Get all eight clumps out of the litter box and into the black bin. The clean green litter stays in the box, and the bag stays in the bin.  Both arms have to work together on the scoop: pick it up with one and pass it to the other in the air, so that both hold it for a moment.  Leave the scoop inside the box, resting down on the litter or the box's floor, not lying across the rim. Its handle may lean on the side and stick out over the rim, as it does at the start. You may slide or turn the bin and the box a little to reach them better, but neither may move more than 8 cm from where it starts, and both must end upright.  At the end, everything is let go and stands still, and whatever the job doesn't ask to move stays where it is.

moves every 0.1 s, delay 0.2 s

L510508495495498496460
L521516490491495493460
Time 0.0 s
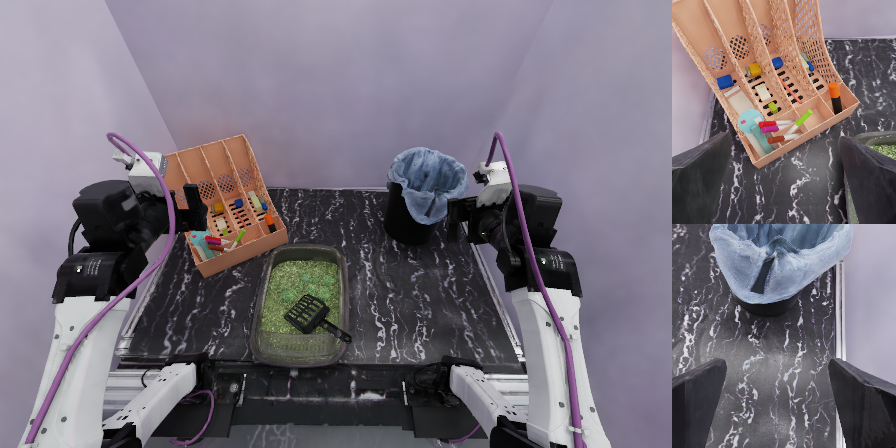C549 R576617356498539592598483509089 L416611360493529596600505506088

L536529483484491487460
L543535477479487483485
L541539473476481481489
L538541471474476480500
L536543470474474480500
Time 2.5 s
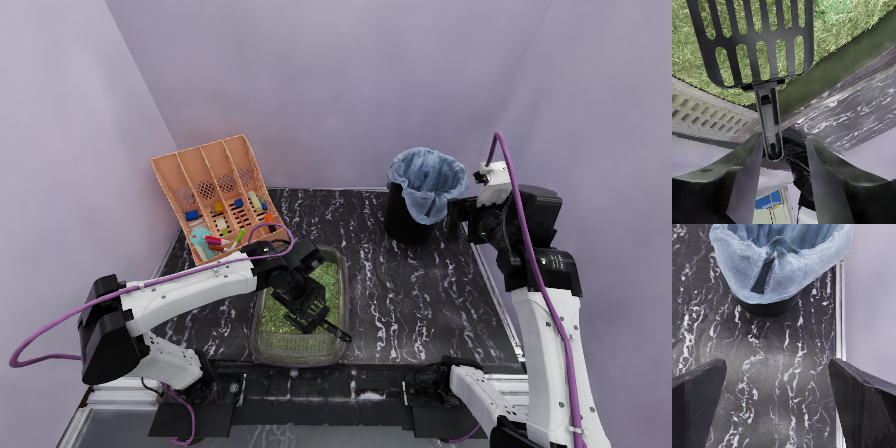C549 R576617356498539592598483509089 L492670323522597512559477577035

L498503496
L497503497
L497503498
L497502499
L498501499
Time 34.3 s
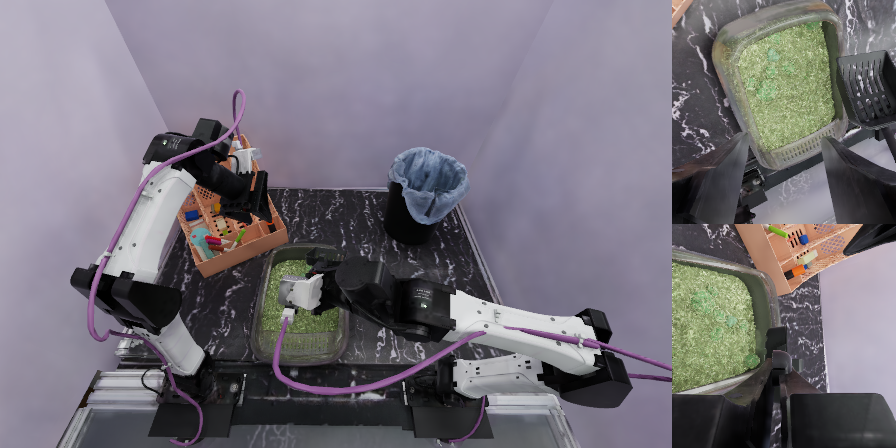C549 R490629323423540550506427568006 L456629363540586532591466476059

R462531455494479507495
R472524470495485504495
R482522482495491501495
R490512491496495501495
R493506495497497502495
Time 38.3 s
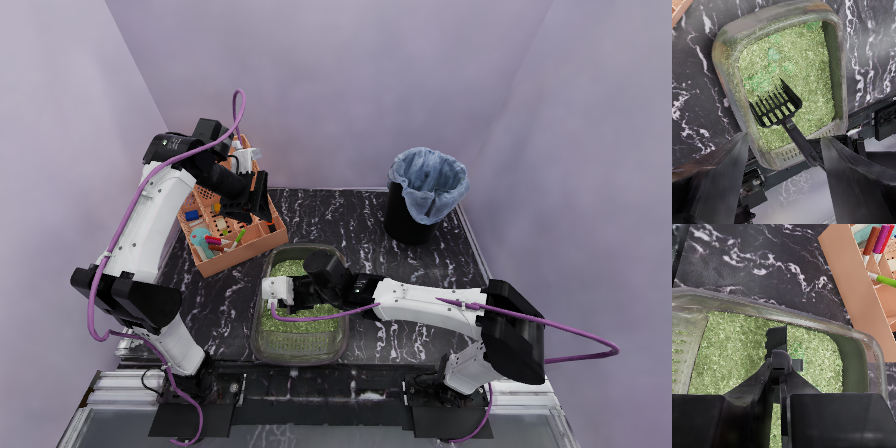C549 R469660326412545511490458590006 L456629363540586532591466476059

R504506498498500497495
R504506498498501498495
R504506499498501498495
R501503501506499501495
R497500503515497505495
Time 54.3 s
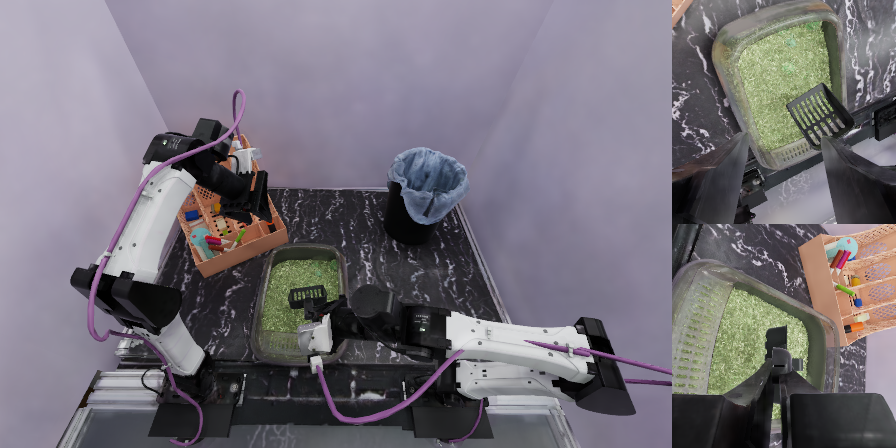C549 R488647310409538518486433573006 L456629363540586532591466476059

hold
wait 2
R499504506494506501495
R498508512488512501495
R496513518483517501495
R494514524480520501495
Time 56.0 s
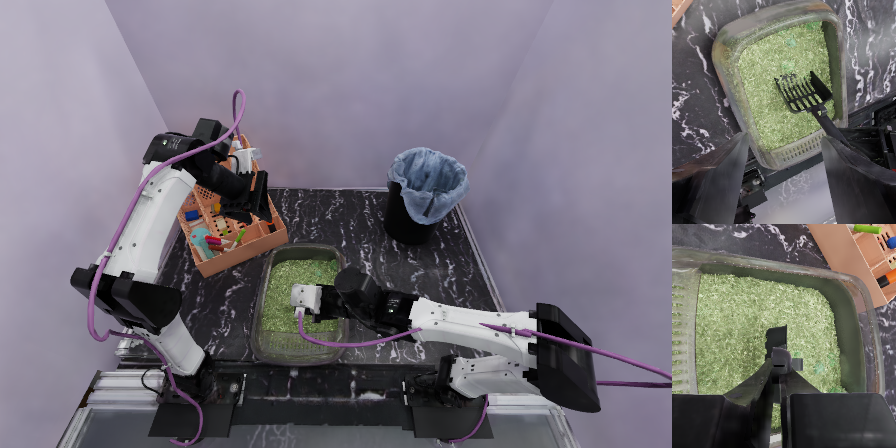C549 R485661325414542530507452587006 L456629363540586532591466476059

R503514535522502498495
R504513536517502497495
R505508535512502497495
R504505531508501497495
R504504526506500498495
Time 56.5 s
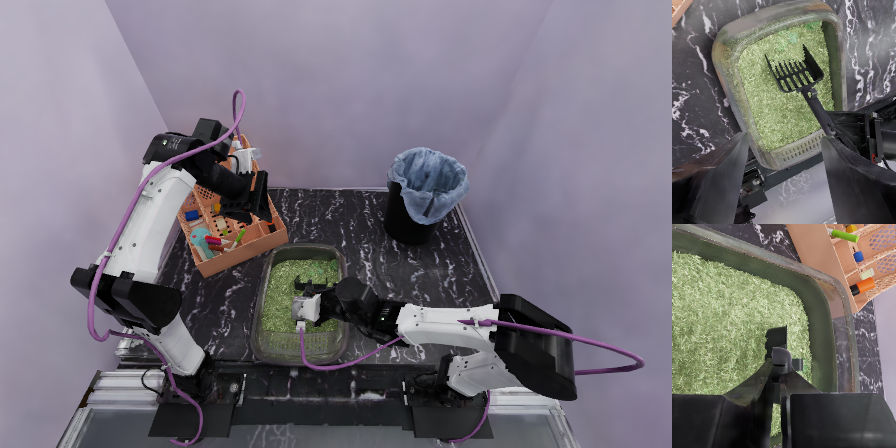C549 R485668333414535537505433574006 L456629363540586532591466476059

R503504523504500498495
R501503515503499497495
R501502507502499496495
R500494508506500497495
R498486510510500498495
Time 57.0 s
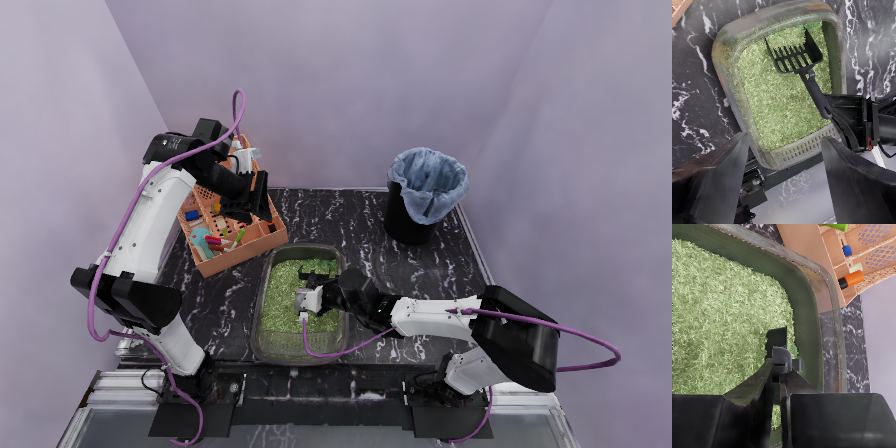C549 R485670340415534539504429570006 L456629363540586532591466476059

R499483510517500498495
R499479509523500498495
R501488505517500497495
R504500500509501494495
R503502490505500493495
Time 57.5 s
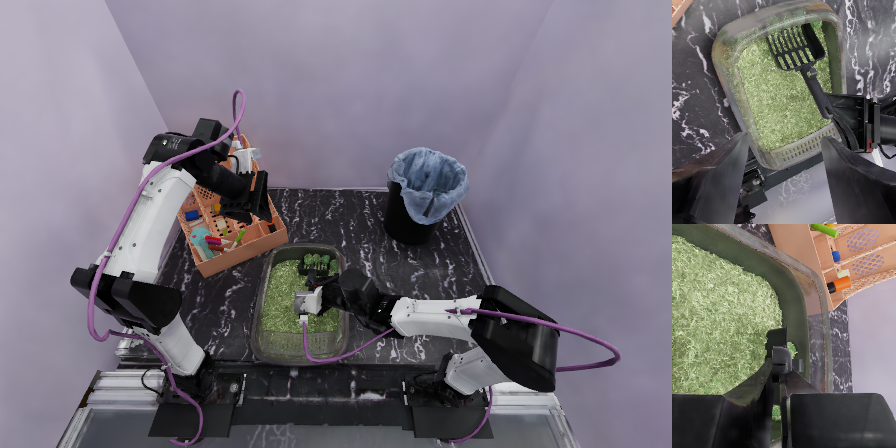C549 R485668341414532541501422563006 L456629363540586532591466476059

R502500481505498492495
R500492468508495492495
R500482462511493493495
R500466467518490499495
R499456474523488504495
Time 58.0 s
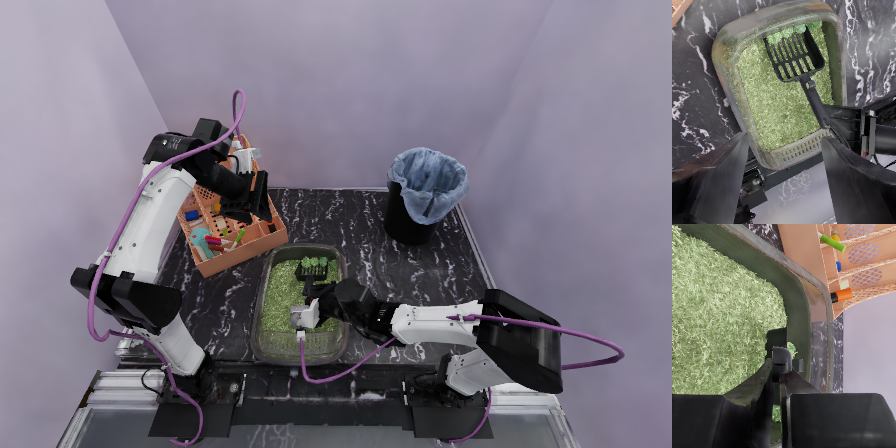C549 R484669334414534538494419558006 L456629363540586532591466476059

R504462487525489504495
R506465494526490504495
R505470496524490504495
R504472495522490504495
R502479496516492503495
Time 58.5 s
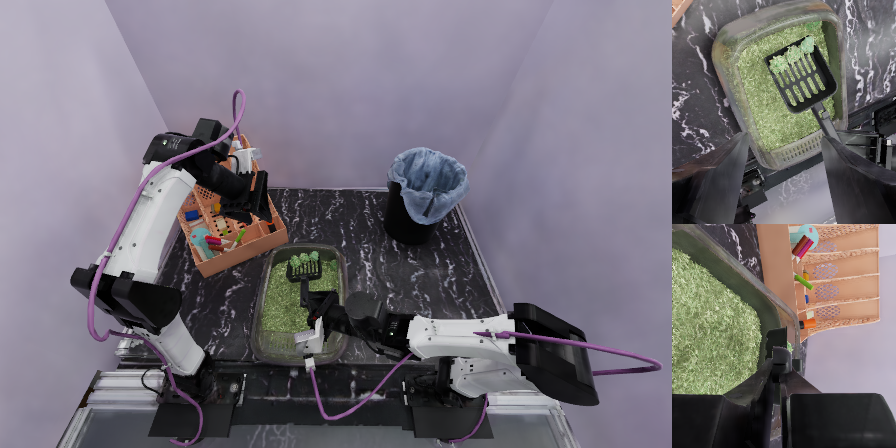C549 R484659326408525531488409539006 L456629363540586532591466476059

R502485498511495501495
R502488500508497501495
R502489501506499501495
R503489502505500502495
R503489503504500502495
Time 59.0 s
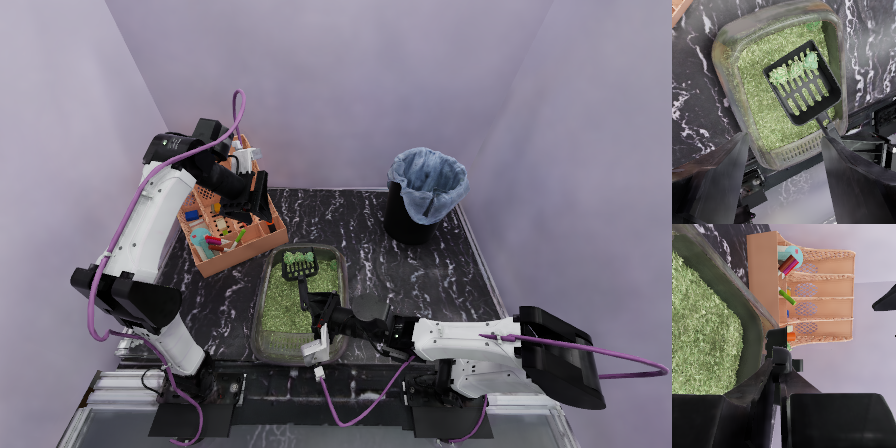C549 R484657324406522526486405527006 L456629363540586532591466476059

R503489503504500502495
R503489503504500502495
R503490503504501502495
R502494502
R501498501
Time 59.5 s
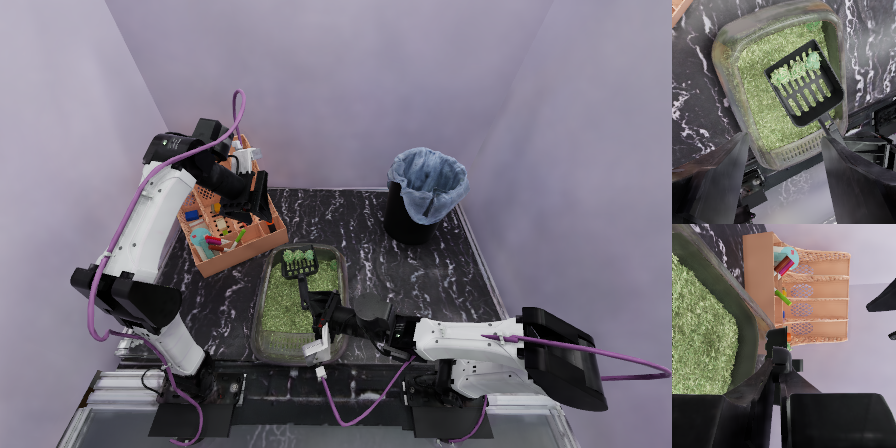C549 R484655324405520526486404524006 L456629363540586532591466476059

hold
hold
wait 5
R507499507500507497495
R514496513500513495495
R522486522502521495495
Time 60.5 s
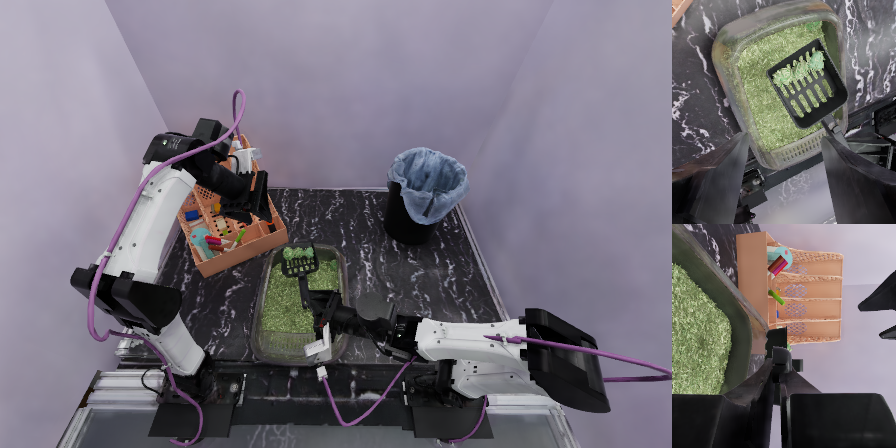C549 R485654325405519527487403522006 L456629363540586532591466476059

R527476528503526495495
R528467534504529496495
R528461537505531497495
R529462539505531497495
R531466540504531496495
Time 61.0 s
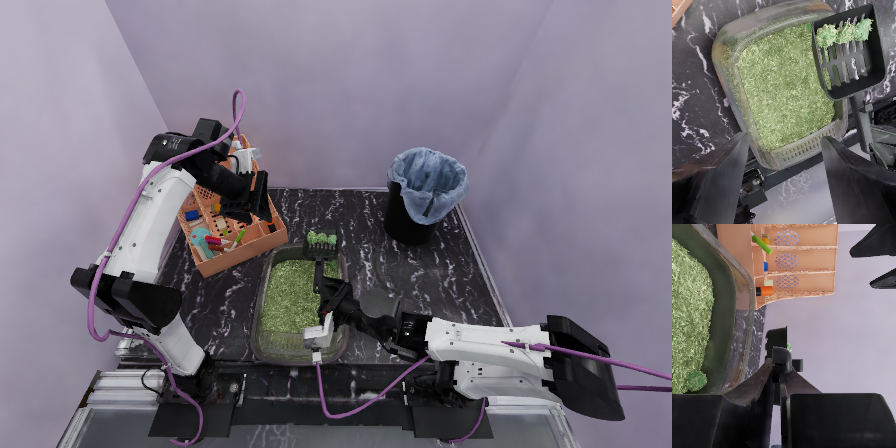C549 R493647333416519551490403521006 L456629363540586532591466476059

R532466540504531496495
R534465542504532496495
R536467544503532496495
R537469545502532495495
R541470550500530497495
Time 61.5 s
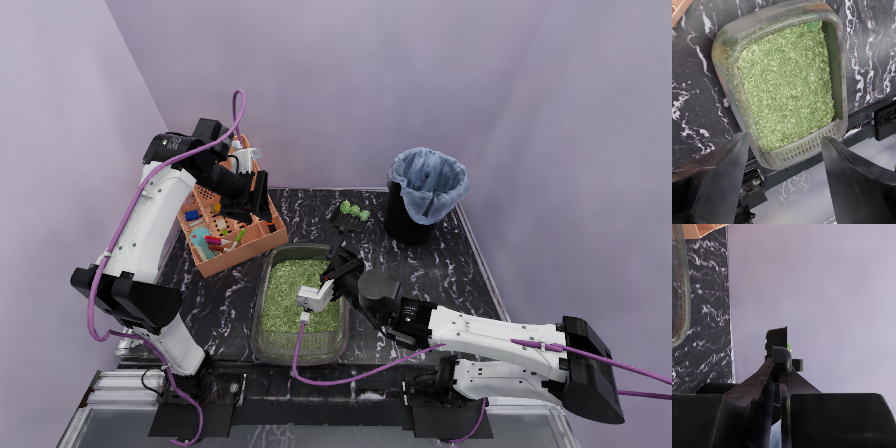C549 R503632346439513578499401516006 L456629363540586532591466476059

R542470553499527498495
R545473555496523499495
R545476555494519501495
R545481553491514503495
R542485553490509505495
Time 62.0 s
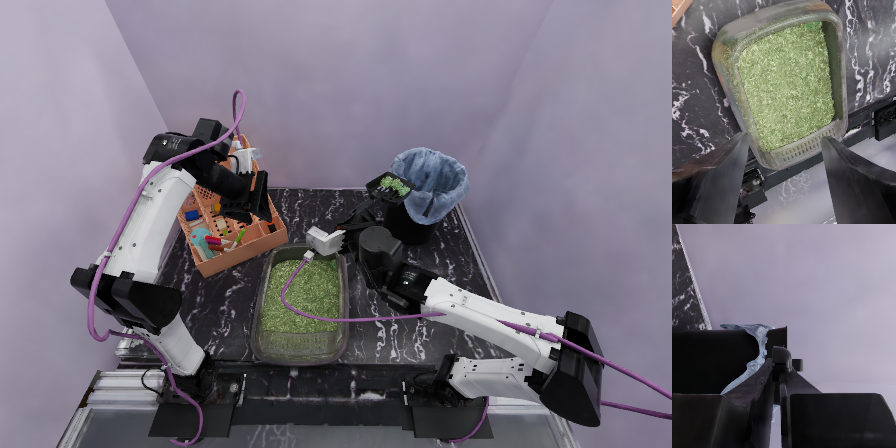C549 R519618366471510595506401512006 L456629363540586532591466476059

R540491552488503507495
R537494551486499508495
R535496550485496510495
R533497550485495512495
R529503548483495516495
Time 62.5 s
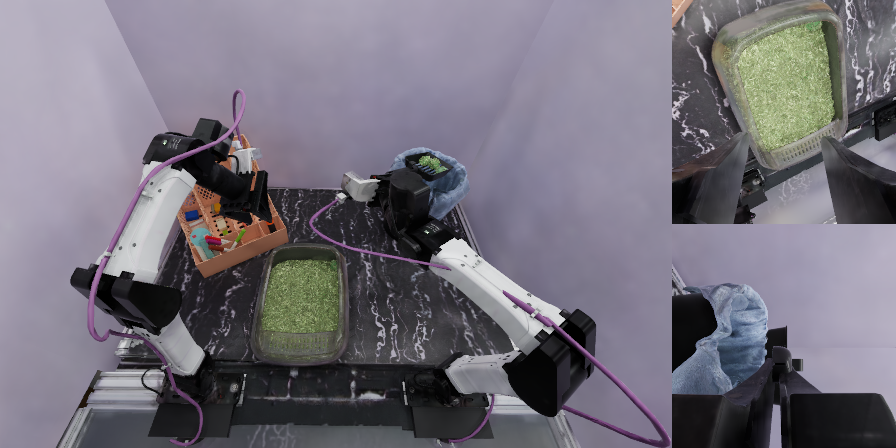C549 R542609388488514598516403516006 L456629363540586532591466476059

R526510547482495520495
R516523539480496523495
R509534530479497526495
R503543521478499527495
R502545516478500528495
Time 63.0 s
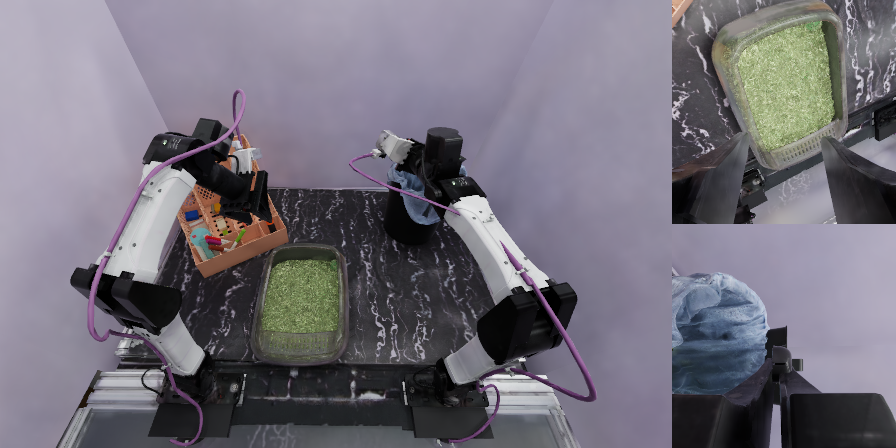C549 R558607407488524596535410527006 L456629363540586532591466476059

R504541513479503528495
R505536511479505528495
R505529510480506528495
R504525508481507528495
R504521506481507528495
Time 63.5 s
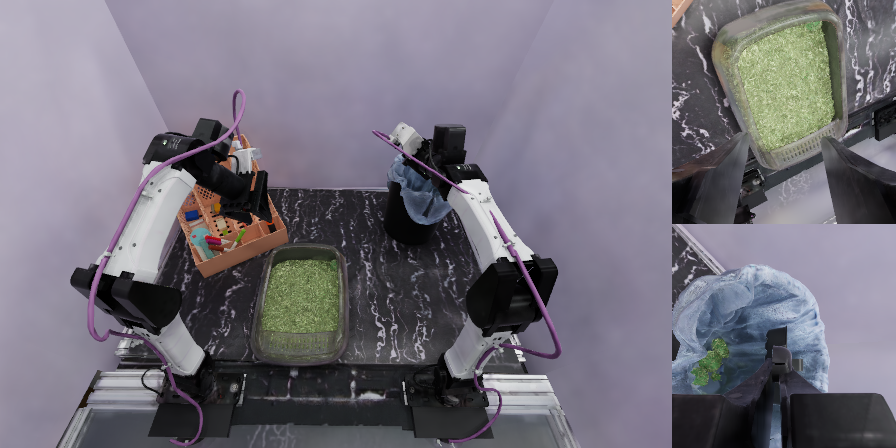C549 R563620414483540590560432541006 L456629363540586532591466476059

R504519504482508527495
R504515503482508527495
R504514501482508526495
R503512502484507526495
R502511503485506525495
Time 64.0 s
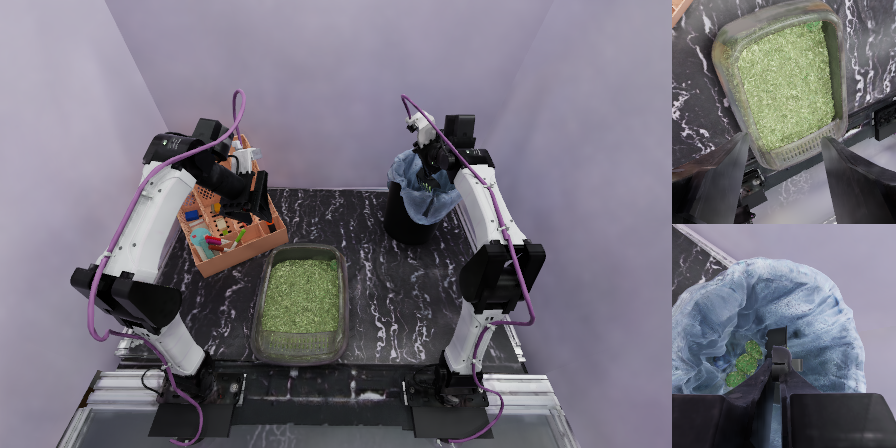C549 R567623419481547586581458541006 L456629363540586532591466476059

R494505503492501515495
R486497504498497506495
R477489497503493495495
R471479494507490487495
R465467487512487478495
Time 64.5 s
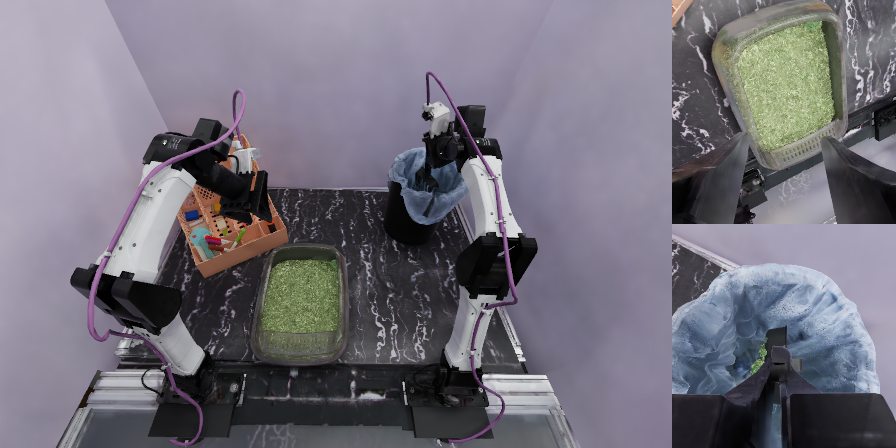C549 R570622423479548585589474537006 L456629363540586532591466476059

R463455480517486471495
R467444471520486468495
R473433468522487466495
R474425468524489467495
R473425467524490468495
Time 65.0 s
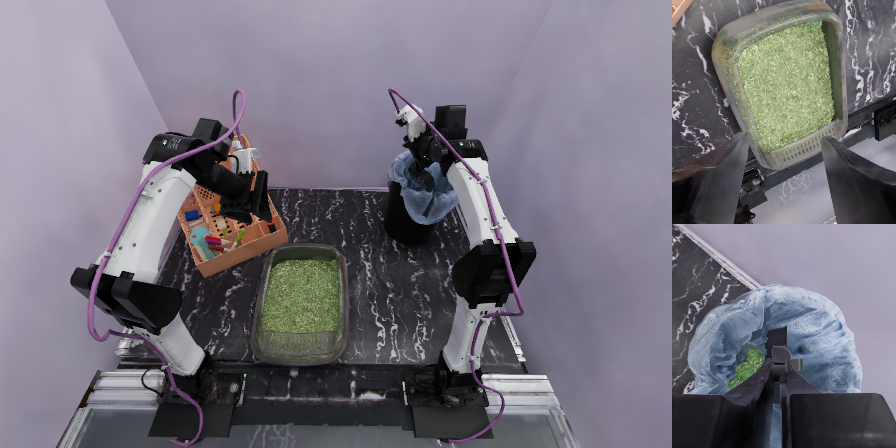C549 R558616418477545586572448546006 L456629363540586532591466476059

R462443455518492476495
R453459443513493484495
R448482431506495492495
R447494426503497499495
R451503427501497502495
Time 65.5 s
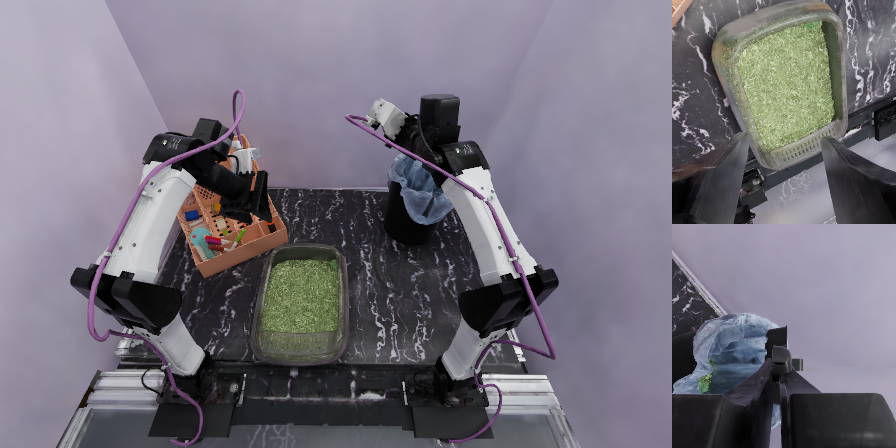C549 R543595403475530592545420539006 L456629363540586532591466476059

R454508430500497504495
R457514434499494505495
R458519435498491506495
R459527436497485506495
R460531437496480506495
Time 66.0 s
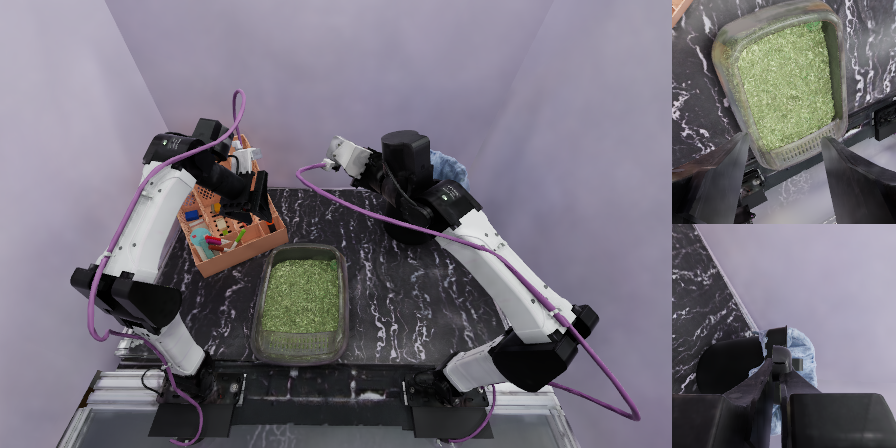C549 R521598374463530588538418544006 L456629363540586532591466476059

R462537440496475506495
R462541442496470505495
R461546442495466506495
R459548441495462506495
R457549441494460506495
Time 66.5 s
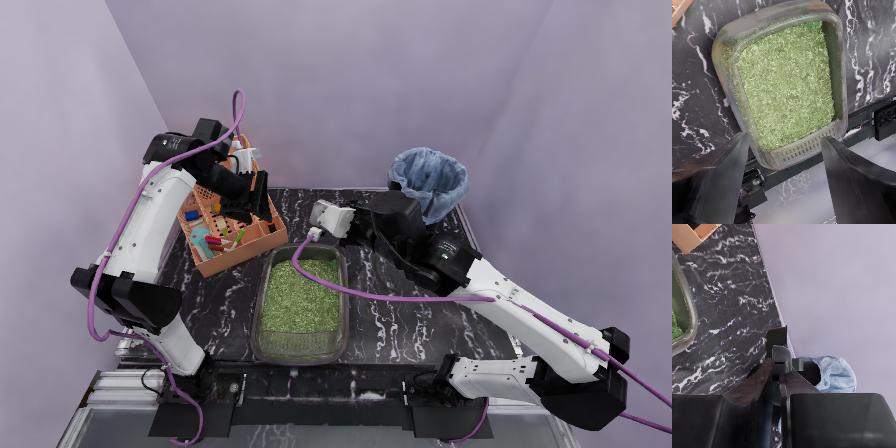C549 R509614351440533573526422557006 L456629363540586532591466476059

R457550441494458505495
R460547446494462504495
R463546451494465503495
R473536462494474502495
R483529471493481500495
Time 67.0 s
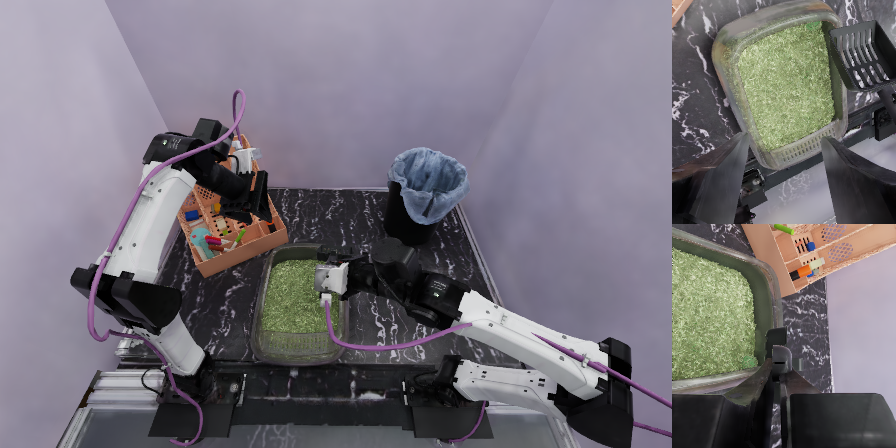C549 R499638333416537540502429570006 L456629363540586532591466476059

R488515481495488500495
R491510486496492499495
R493508490497494499495
R494508491497495498495
R495509491497495498495
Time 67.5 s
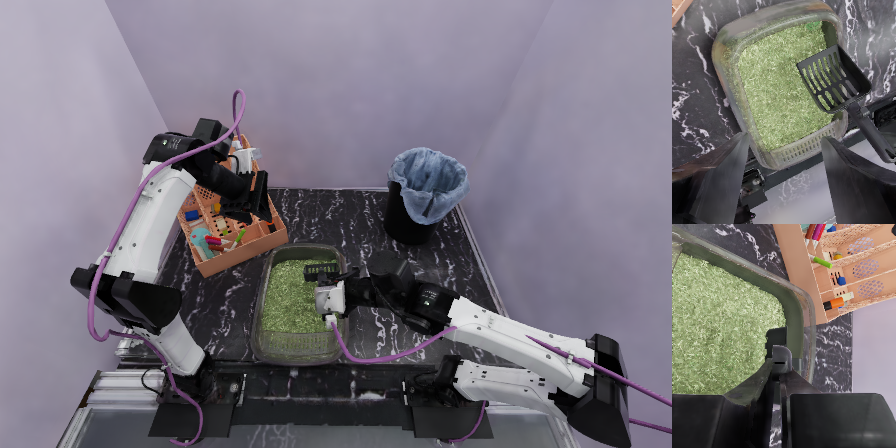C549 R495645327410537524491431572006 L456629363540586532591466476059

R495510492497496498495
R496509493497497498495
R498507495498498498495
R499503497
hold
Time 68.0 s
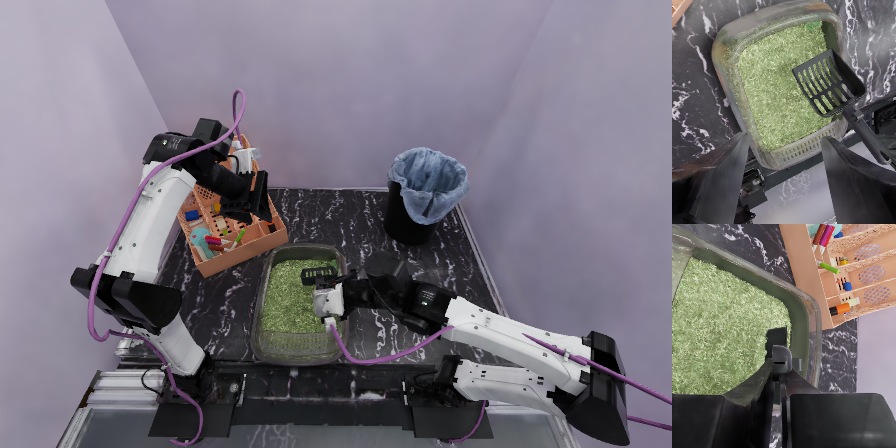C549 R494646325410538521488433573006 L456629363540586532591466476059

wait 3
R494502500498506502495
R486504499497512505495
R482511502496520507495
R482516509496528509495
R490525519497531508495
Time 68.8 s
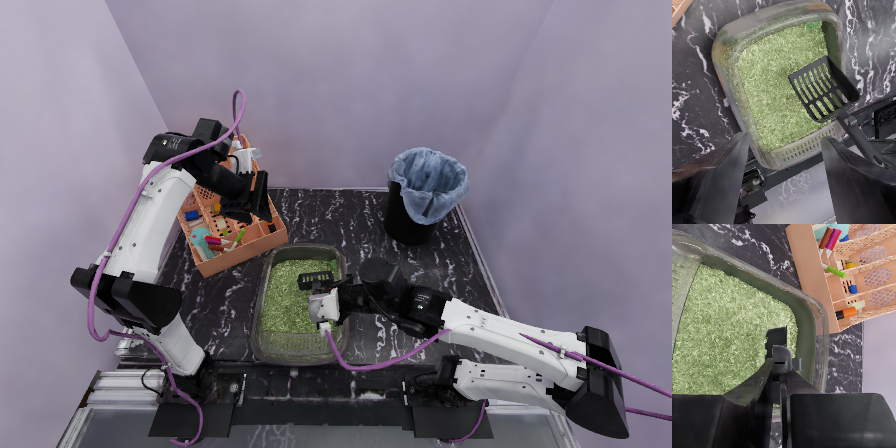C549 R491648322410539521489434574006 L456629363540586532591466476059

R497531526499532508495
R508526530503523507495
R516518529507515506495
R520507527508506506495
R521503528508501505495
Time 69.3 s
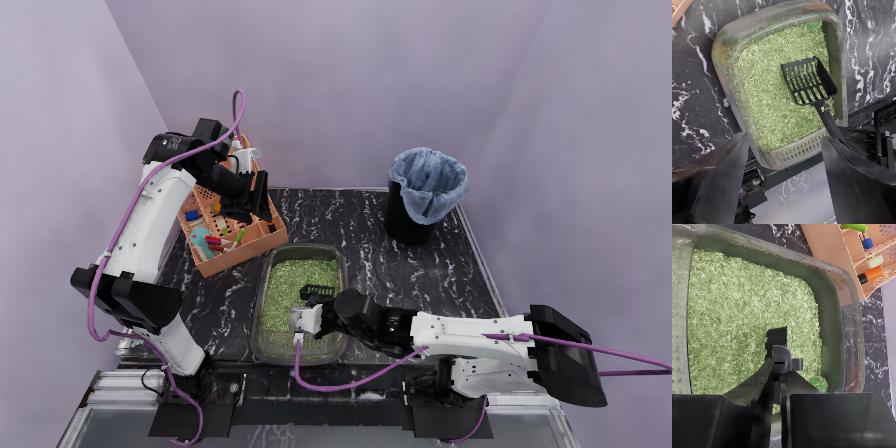C549 R488665323418541540505436577006 L456629363540586532591466476059

R522502529506496502495
R519502527503492500495
R511499525502490500495
R506498523502490500495
R497499520501493500495
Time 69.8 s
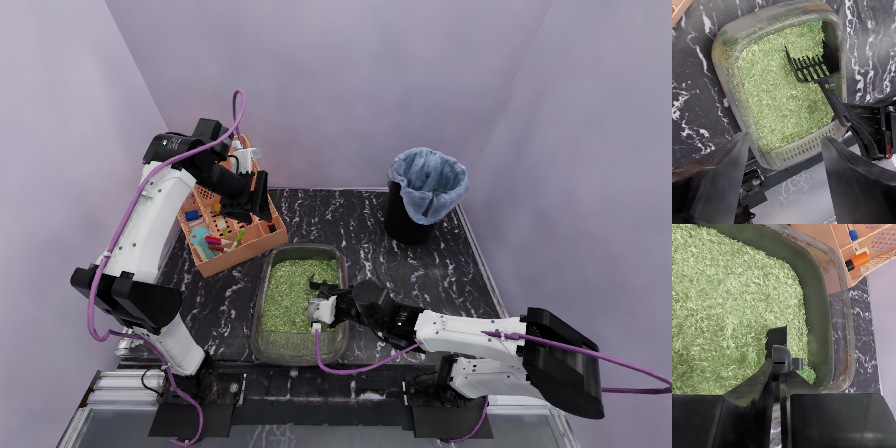C549 R495668333416536541506432573006 L456629363540586532591466476059

R489499519499497500495
R482498517498502500495
R480497516498506500495
R480498515498510500495
R481499514498512500495
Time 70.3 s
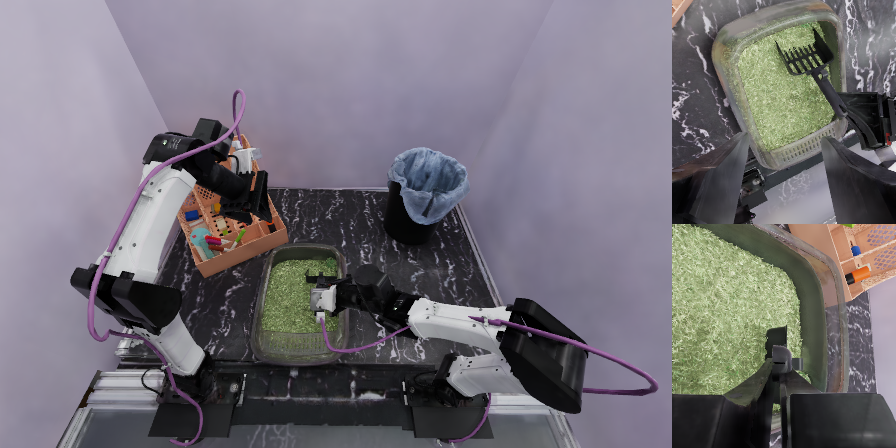C549 R492669339413536533500432574006 L456629363540586532591466476059

R489497513500510500495
R497494512502507501495
R500490509508504502495
R498485508514503502495
R500483507521502501495
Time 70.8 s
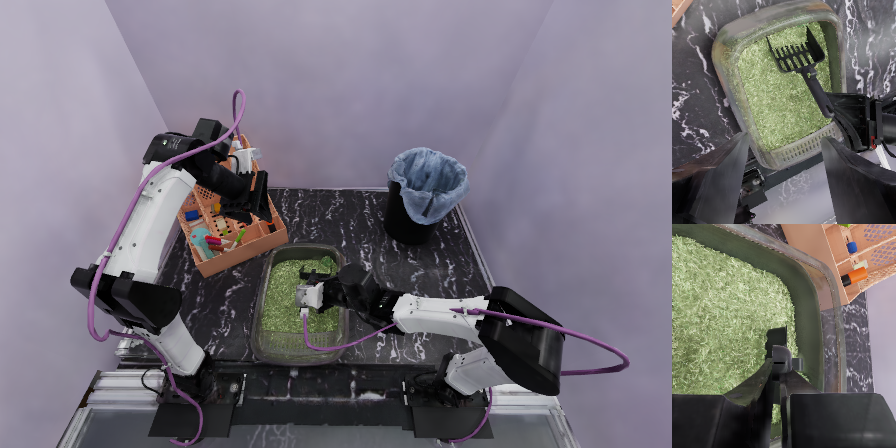C549 R486669341415537538503431573006 L456629363540586532591466476059

R502483505526502500495
R505493504518502498495
R506499503509503497495
R502496494505501496495
R500494484505499495495
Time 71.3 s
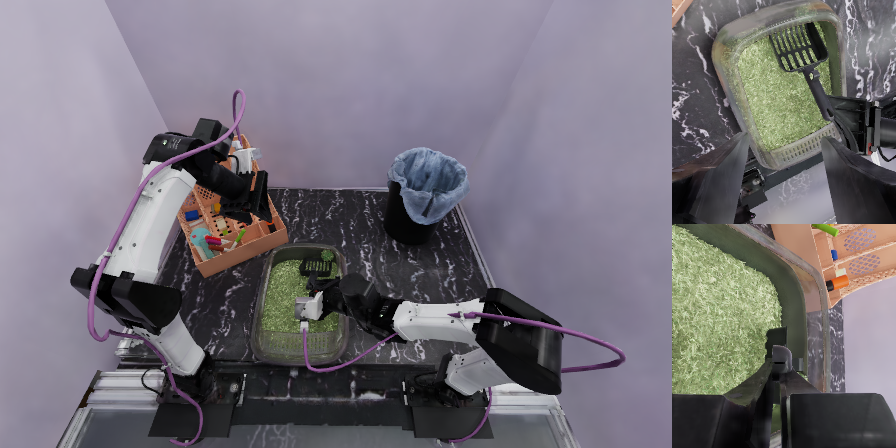C549 R487669340416533542499421561006 L456629363540586532591466476059

R498487471507494495495
R498476465510492497495
R499460471517490503495
R499453477523488507495
R504460490525489507495
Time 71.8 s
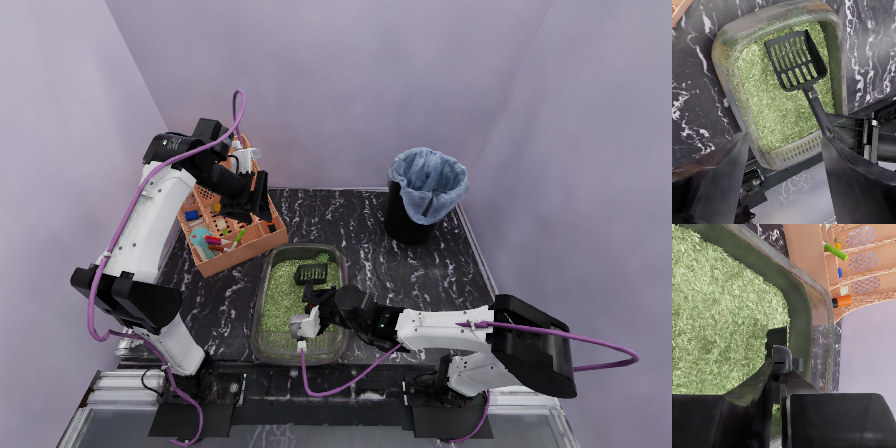C549 R484667330413535536490418556006 L456629363540586532591466476059

R506464497525489506495
R505467498523490506495
R504468498521490506495
R503475499515493506495
R503483500510495504495
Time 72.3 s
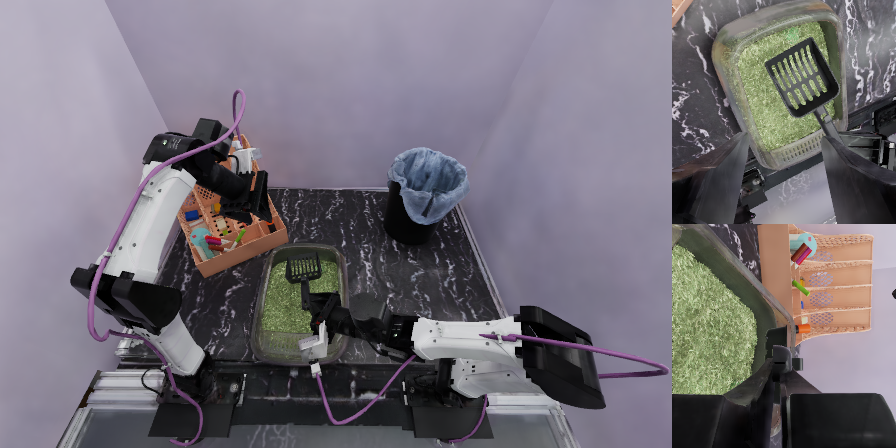C549 R485659324407525528485407533006 L456629363540586532591466476059

R502487501506498503495
R503488503504499504495
R503487505503501504495
R504487506503501504495
R504486506503502504495
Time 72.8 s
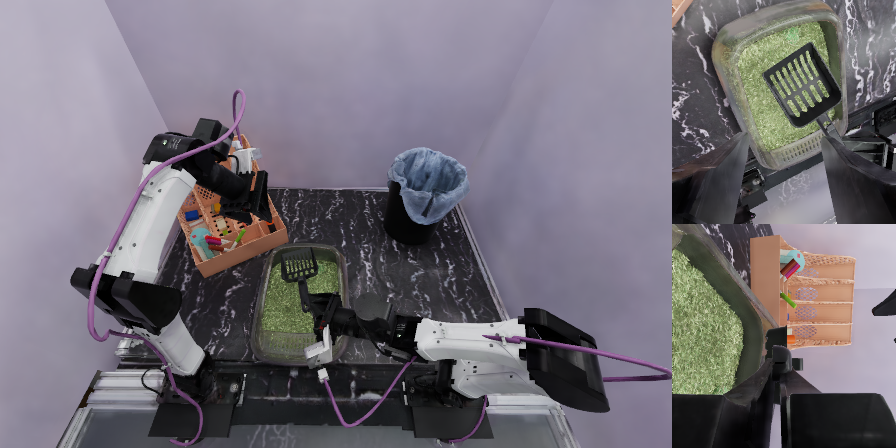C549 R485657323406523523483405525006 L456629363540586532591466476059

R504487506503502504495
R503488505503502504495
R502492504502501503495
R501496503
hold
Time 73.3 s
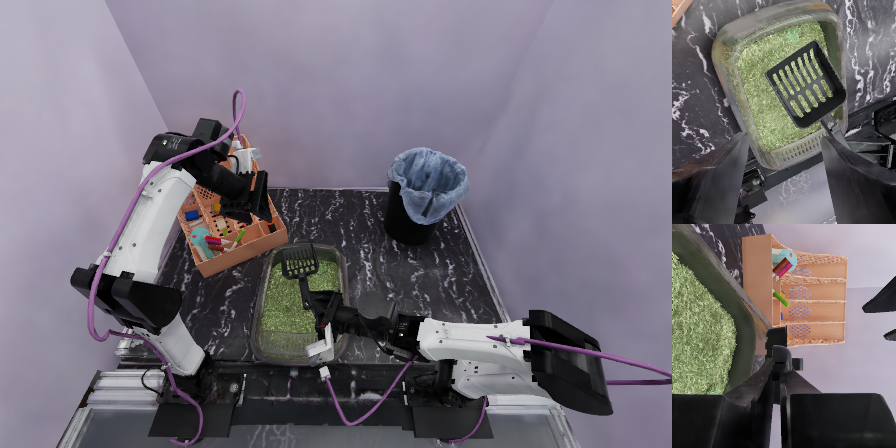C549 R485654324405520524486404523006 L456629363540586532591466476059

hold
hold
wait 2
R502508496491504498495
R504515494482507496495
R506518494474512495495
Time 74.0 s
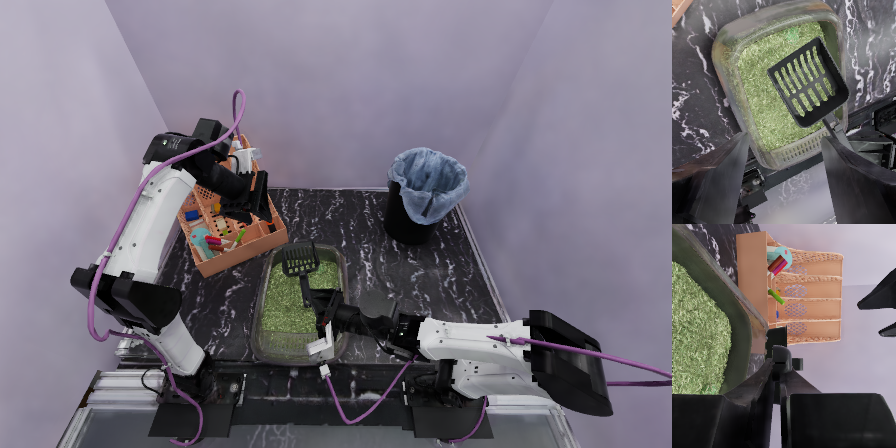C549 R486654325405518525487403522006 L456629363540586532591466476059

R507519495468515495495
R507515500466518496495
R507510504466521497495
R506507506467521499495
R504506506468520501495
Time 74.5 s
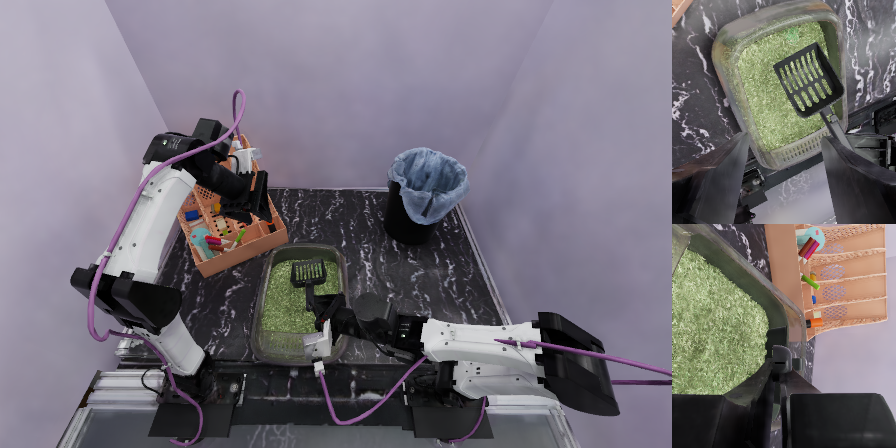C549 R488659323409529530489413549006 L456629363540586532591466476059

R499510506474517504495
R495515508479514507495
R495523511488509504495
R497524514496505503495
R500521522501503501495
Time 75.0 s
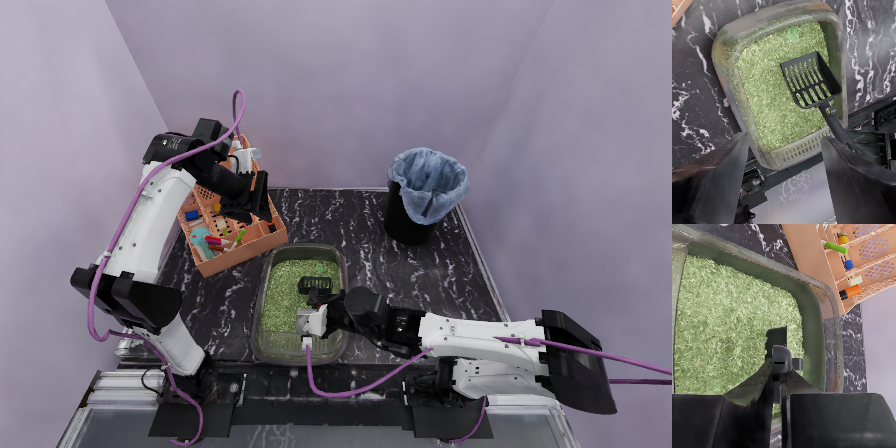C549 R488661324414535537502431572006 L456629363540586532591466476059

R500518526503502500495
R496509529504501500495
R494505527505499500495
R492504524504498500495
R491502522504498500495
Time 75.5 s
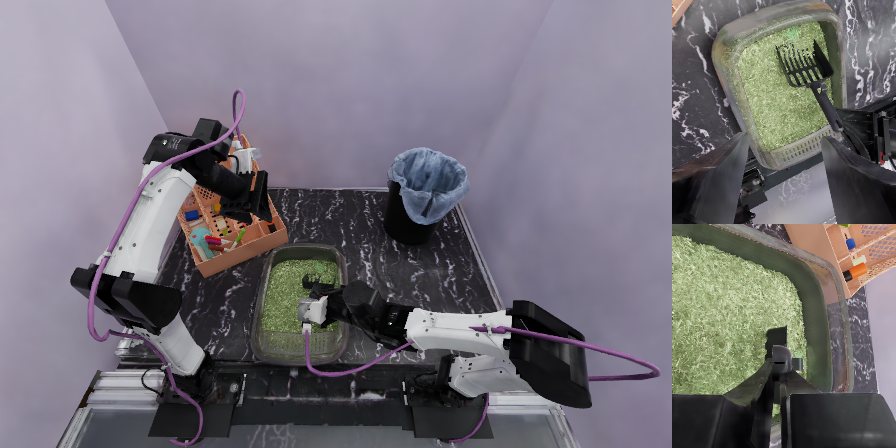C549 R489668333416535542507431572006 L456629363540586532591466476059

R489500521503498500495
R488499520502498500495
R490499514501498499495
R494502508501499497495
R495495507505500497495
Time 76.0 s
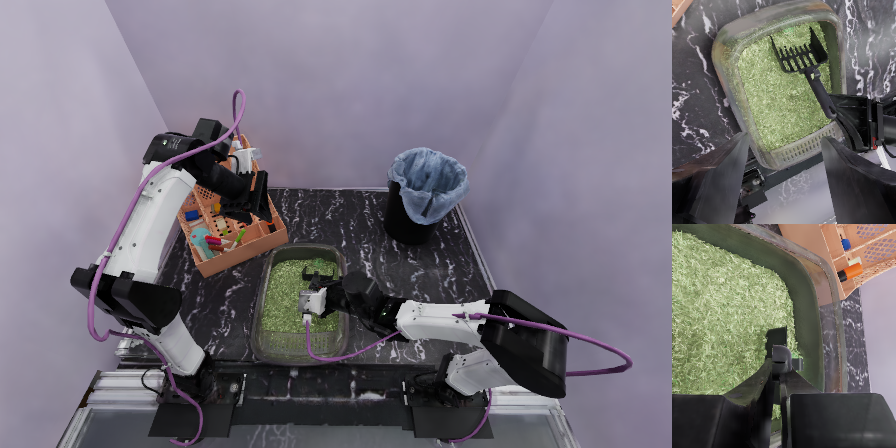C549 R488670340415534541506429570006 L456629363540586532591466476059

R493488509509500499495
R494484508515500498495
R494481506521500499495
R496491502514500497495
R500503499507501494495
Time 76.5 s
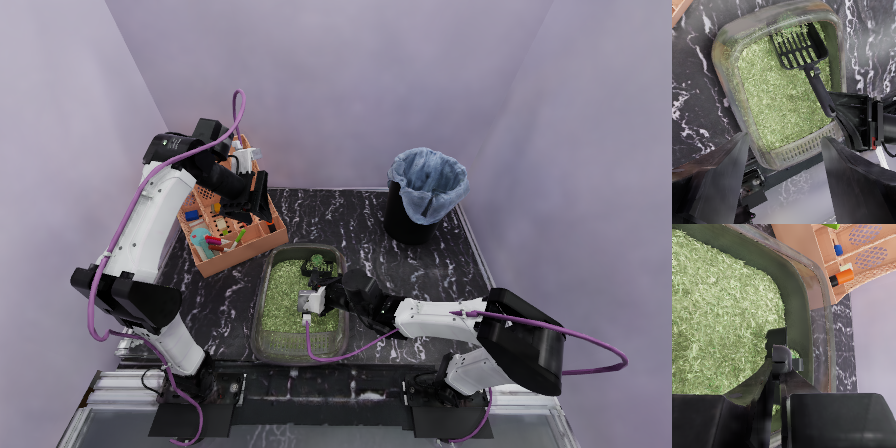C549 R487668341415532542503424565006 L456629363540586532591466476059

R500508488502499492495
R499508477502497491495
R496500465505494491495
R496490458508491492495
R496475463514489497495
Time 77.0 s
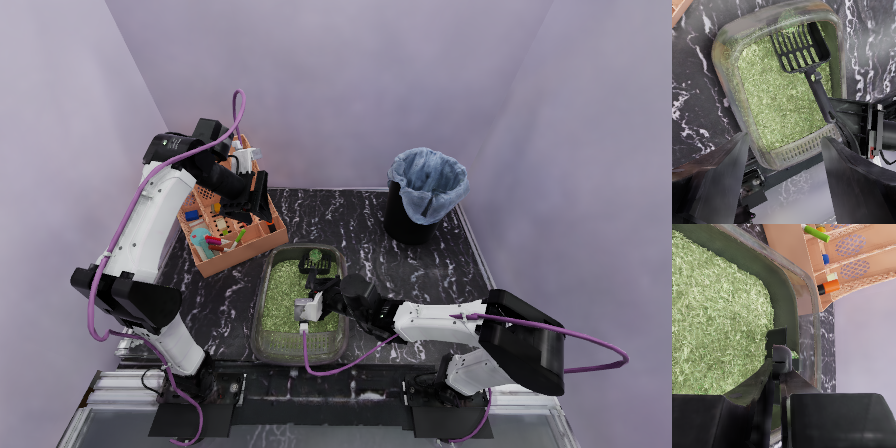C549 R486667338415531542498418557006 L456629363540586532591466476059

R497467471519487502495
R502472484522488502495
R504477491523488502495
R502481492521488501495
R500482491518488501495
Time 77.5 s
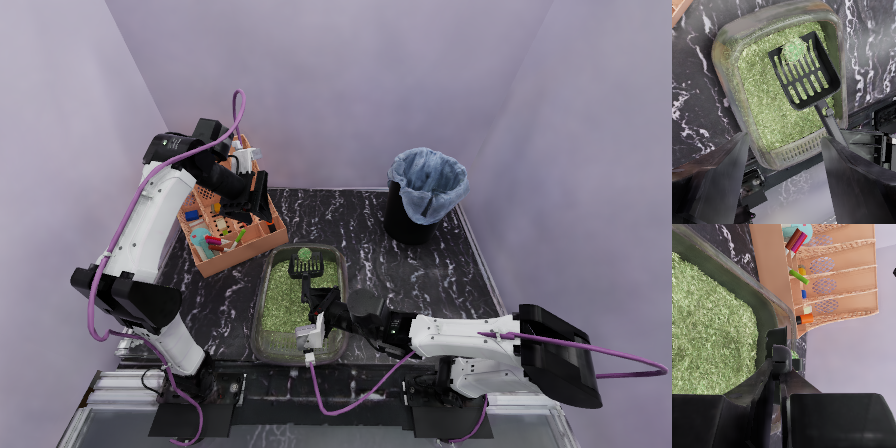C549 R485657327409524534492409541006 L456629363540586532591466476059

R499488494513492501495
R498495494508494500495
R498499496504496499495
R498500497502498499495
R499499499
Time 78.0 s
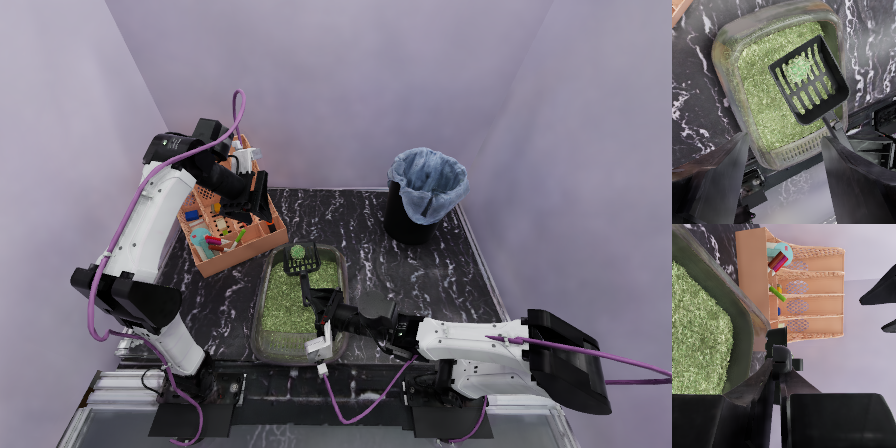C549 R486654325405518527488404524006 L456629363540586532591466476059

hold
hold
hold
R506497506500506497495
R513495512500512495495
R522485521502521495495
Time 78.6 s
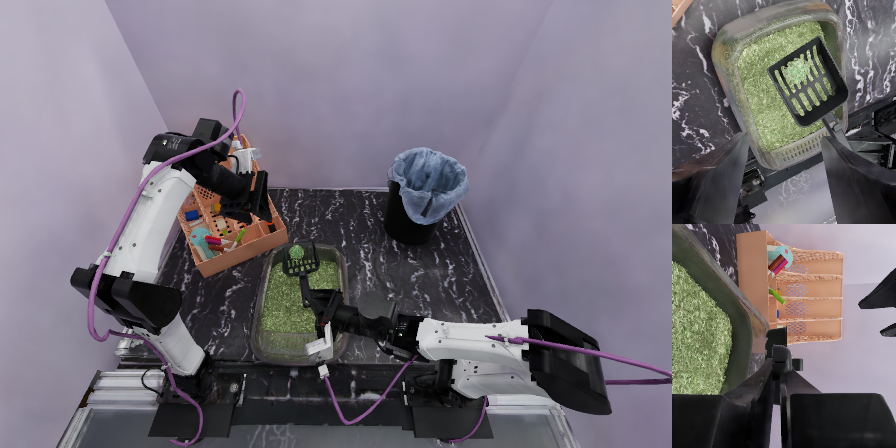C549 R485654325405519526487403523006 L456629363540586532591466476059

R527474529504527496495
R528465536505531497495
R530461540506532498495
R531463542506533497495
R533466542505533496495
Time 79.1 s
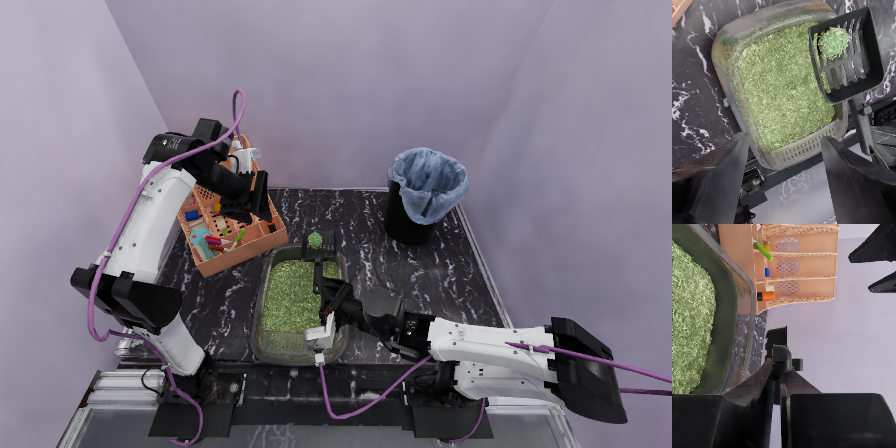C549 R493647332414519548490403521006 L456629363540586532591466476059

R535465542505534496495
R537464544505534497495
R539466547504535497495
R540470548503534496495
R543470552500532497495
